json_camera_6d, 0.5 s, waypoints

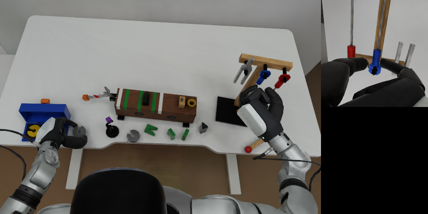R 294 -52 749, 31 -84 44, -95 -24 20, 22, tips -11 93 190, -11 130 193, -17 98 120, -37 101 116, -58 102 120. L -283 84 886, 41 4 91, -64 -69 33, 44, tips -6 73 201, -5 132 205, 5 92 125, 26 97 121, 46 100 126. Camera 868, 5 -45 -89
{"right": {"position": [0.294, -0.052, 0.749], "rotation": [0.061, 0.481, 0.875, -0.950, -0.240, 0.198], "gripper": 0.022, "thumb": [-0.011, 0.093, 0.190], "index": [-0.011, 0.130, 0.193], "middle": [-0.017, 0.098, 0.120], "ring": [-0.037, 0.101, 0.116], "little": [-0.058, 0.102, 0.120]}, "left": {"position": [-0.283, 0.084, 0.886], "rotation": [-0.644, 0.720, 0.258, -0.643, -0.693, 0.327], "gripper": 0.044, "thumb": [-0.006, 0.073, 0.201], "index": [-0.005, 0.132, 0.205], "middle": [0.005, 0.092, 0.125], "ring": [0.026, 0.097, 0.121], "little": [0.046, 0.100, 0.126]}}

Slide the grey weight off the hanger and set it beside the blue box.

{"right": {"position": [0.294, -0.052, 0.749], "rotation": [0.061, 0.480, 0.875, -0.951, -0.239, 0.197], "gripper": 0.026, "thumb": [-0.011, 0.093, 0.190], "index": [-0.011, 0.129, 0.192], "middle": [-0.017, 0.098, 0.120], "ring": [-0.037, 0.101, 0.116], "little": [-0.058, 0.102, 0.120]}, "left": {"position": [-0.286, 0.089, 0.898], "rotation": [-0.646, 0.719, 0.254, -0.643, -0.693, 0.326], "gripper": 0.035, "thumb": [-0.006, 0.073, 0.201], "index": [-0.005, 0.132, 0.205], "middle": [0.005, 0.092, 0.125], "ring": [0.026, 0.097, 0.121], "little": [0.046, 0.101, 0.126]}}
